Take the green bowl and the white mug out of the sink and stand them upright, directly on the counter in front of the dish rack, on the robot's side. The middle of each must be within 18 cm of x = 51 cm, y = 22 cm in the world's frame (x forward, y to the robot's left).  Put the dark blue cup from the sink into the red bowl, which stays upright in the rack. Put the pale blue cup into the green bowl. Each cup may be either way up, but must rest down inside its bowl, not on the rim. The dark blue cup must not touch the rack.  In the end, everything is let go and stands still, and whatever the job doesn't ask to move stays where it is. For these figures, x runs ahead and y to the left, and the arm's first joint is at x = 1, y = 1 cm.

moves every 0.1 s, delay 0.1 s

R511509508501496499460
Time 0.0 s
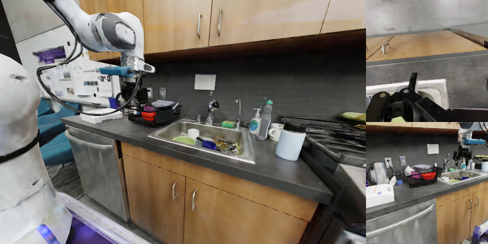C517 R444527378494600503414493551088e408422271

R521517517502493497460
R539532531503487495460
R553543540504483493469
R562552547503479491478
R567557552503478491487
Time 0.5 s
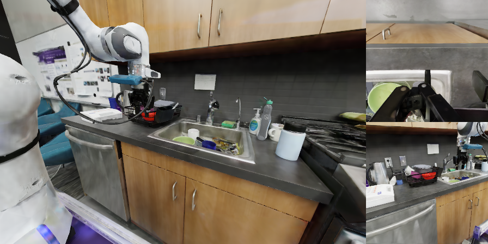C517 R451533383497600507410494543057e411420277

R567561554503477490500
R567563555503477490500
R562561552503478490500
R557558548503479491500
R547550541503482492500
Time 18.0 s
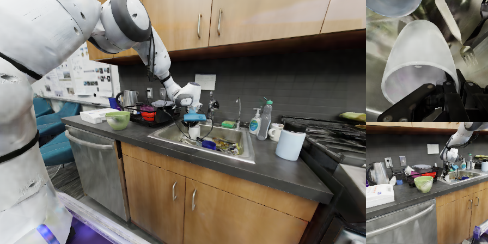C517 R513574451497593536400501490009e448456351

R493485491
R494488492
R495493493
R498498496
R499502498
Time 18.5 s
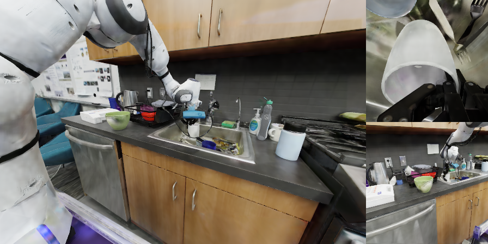C517 R511569449497594534400500491009e446453350

R501503501
R502503502
R502502503
R502501503
R502501503
R502501504
R502501504
R502501503
R500485500501499499491
R497469497501497499491
R481457478501492499491
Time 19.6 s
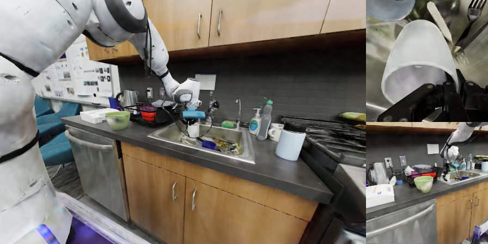C517 R511569448497594533400500490009e445451348

R465449458501487500491
R448452436500481500491
R437457420499477500491
R432462411499474501491
R431465407499473501491
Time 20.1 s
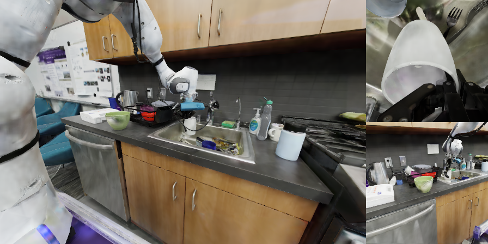C517 R501555437493594533404502474009e439438336

R435465405500471501491
R439465404500470501491
R439465406500468501491
R438465408500466501491
R428468419500463501491
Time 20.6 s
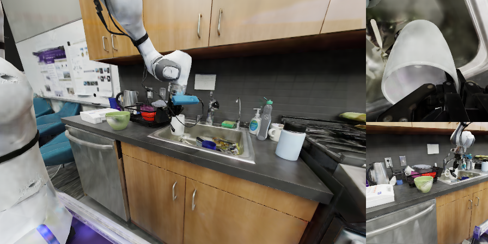C517 R481545407481595524419498442009e429423312

R420472430500461502491
R415476455501461502491
R413480478502461501491
R421482504503463501491
R430484521503465501491
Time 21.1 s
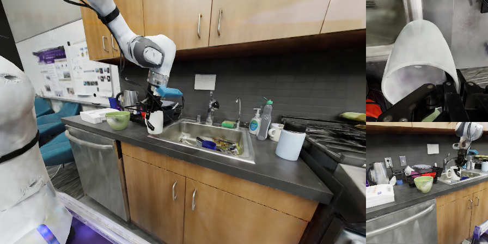C517 R453536389470595510454495412009e418419292

R444489532503470501491
R455493539503473501491
R470508536502479501491
R480522530501484502491
R491530519500490502491
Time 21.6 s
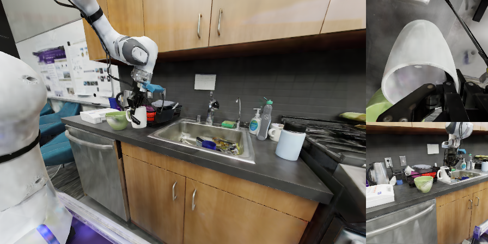C517 R433534398469595502485497401009e417419295

R498533513501494502491
R501527511503497502491
R500519511503498502491
R498510510504499502491
R497503510504499503491
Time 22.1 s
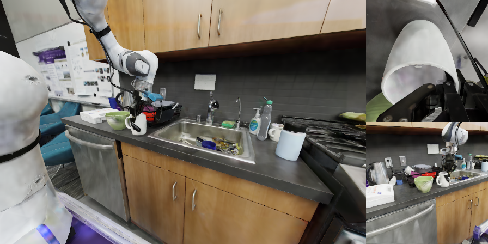C517 R433545399469595497491494401009e420420305

R496501509504500503491
R496501509504500503491
R496501509504500502491
R496501509504499502491
R497501507503499502527
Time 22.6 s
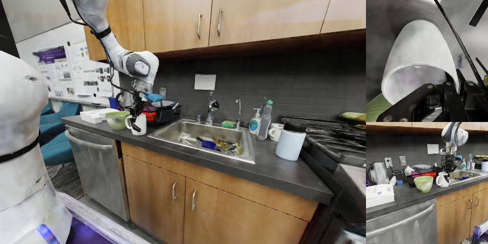C517 R433545400468595498492495400009e420420305

R497500505502500501527
R498500503501500501525
R499501500500500500516
R500502498500500500507
R500503497
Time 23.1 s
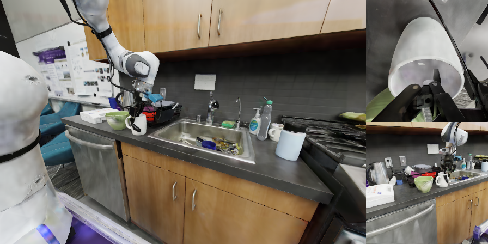C517 R432545402466594501492498400036e420420306

R501503497
R501503497
R501503497
R501502497
R501502498
R501501498
R501500499
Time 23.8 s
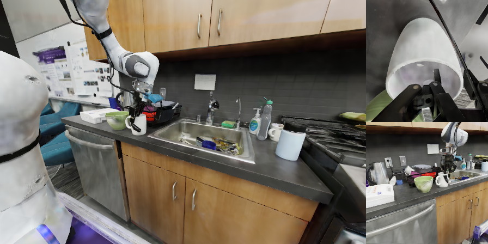C517 R432545402467594501492498400035e420420306

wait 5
R504483500500501500500
R510467500500503500500
R521451494499512499500
R529440486498520499500
R539447476497530498500
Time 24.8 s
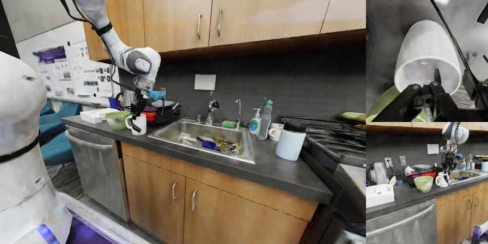C517 R435539403467594505486500401035e419420302

R544458469496536498500
R548477468495540498509
R549493469495542498509
R554509478495543497506
R559519487495544496500
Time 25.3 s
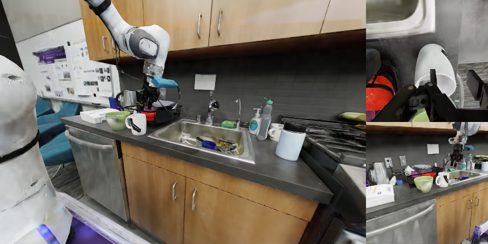C517 R453527396472594518444499417045e416419290

R565529494495544496500
R570535499496544497500
R575541503496544497500
R578544505496544498500
R580546507496544498500
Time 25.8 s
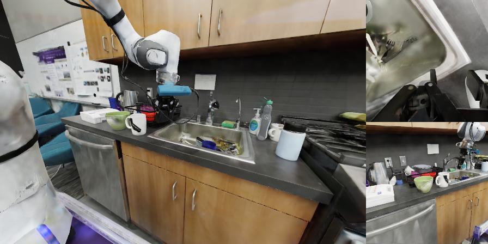C517 R478537394489596527409501460045e420419295

R583546510496544499500
R586546512497544499500
R588547513497544499500
R584545513497541499500
R579543513497538499500
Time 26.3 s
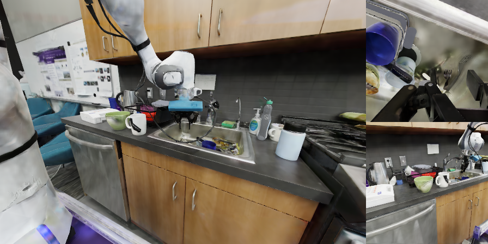C517 R506552394507596527401503514045e432424312

R567537513498532499500
R558531513498527498500
R539521512498517498500
R524512511498510499500
R512505510498504499500
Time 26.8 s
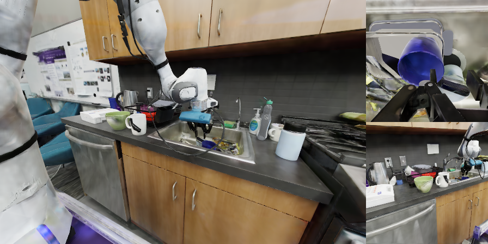C517 R527564395516596522412504547045e443432326

R507501508498502499500
R504500506
R503500505
R502501505
R501502503
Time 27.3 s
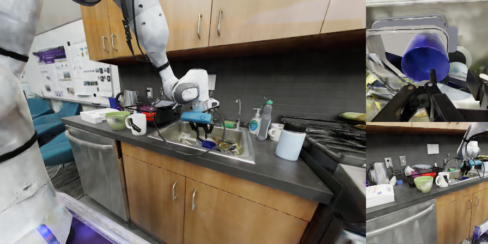C517 R529564396517596521413505549045e444433328

R501502501
hold
hold
R498499499
R498499499
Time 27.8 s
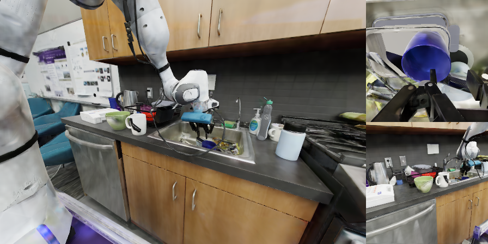C517 R530565397518596520413506550045e444434329

R498499500
R498499500
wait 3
R498510499
R496521499501500500500
R499534504
